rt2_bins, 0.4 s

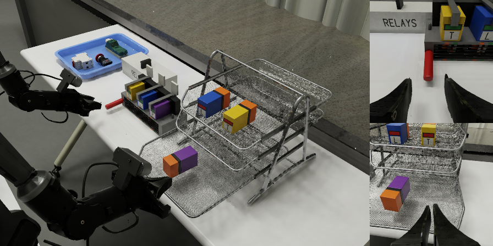R 298 -347 147, 95 11 -28, 14 -99 7, 0. L 362 133 58, 90 3 -43, 5 -100 2, 41. Camera 4 -789 704, 49 63 -61, 79 -61 1

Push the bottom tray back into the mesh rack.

0 124 123 125 130 132 128 255 128 128 128 129 128 129 152
